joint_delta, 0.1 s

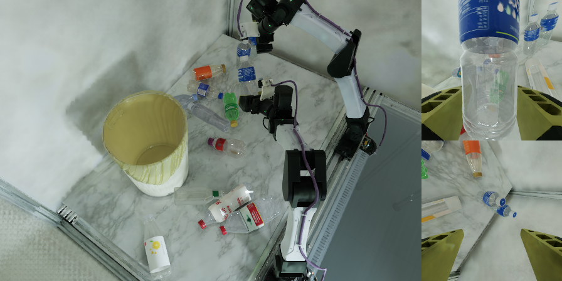R joints 5 125 140 -79 23 -47, 496 -348 261, 43 -36 -83, 58 -60 56, 90. L joints -55 120 86 12 -34 8, 404 -131 181, 89 -33 -33, -43 -84 -32, 60. Camera 128 518 1029, 29 -42 -86, -83 -56 -1

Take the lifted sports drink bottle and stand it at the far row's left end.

R493416471456366713501 L502517484518510510493
